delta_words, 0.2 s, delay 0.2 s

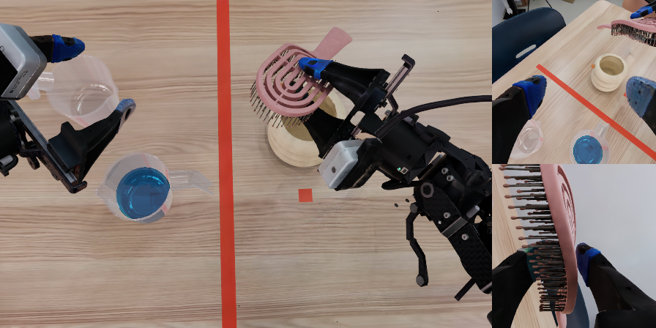R 53 555 241, -80 -6 60, 39 -81 44, 26. L -131 486 209, 70 40 59, 64 -1 -76, 71. Camera 819, 0 97 25, 100 0 0

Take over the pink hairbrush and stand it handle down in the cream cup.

R right 18 up 15 away 13 tipnear 18 cw 12 tipleft 20 close 26 L left 4 down 5 near 2 tipleft 1 open 1
